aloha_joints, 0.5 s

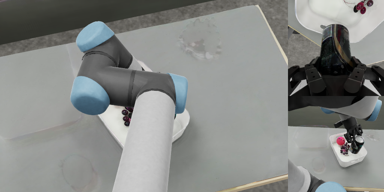R joints -218 -99 127 -105 -125 -69, 258 -212 200, -49 -34 -80, 57 -82 0, 62. Camera -56 24 1050, 40 -23 -89, -50 -87 0
[-3.807, -1.726, 2.212, -1.834, -2.183, -1.203, 0.73]

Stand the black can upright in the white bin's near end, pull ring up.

[-3.740, -1.680, 2.196, -1.783, -2.228, -1.104, 0.26]
